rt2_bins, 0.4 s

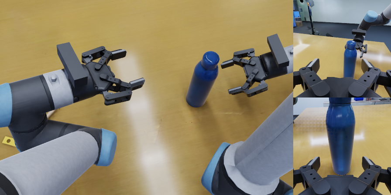R 394 -287 125, 14 89 -42, 99 -16 -1, 85. L 403 0 284, 24 -94 -25, -97 -24 0, 85. Camera 75 53 772, 44 -12 -89, -26 -97 0

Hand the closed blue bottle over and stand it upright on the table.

0 128 125 129 128 128 128 0 128 128 128 128 128 128 1
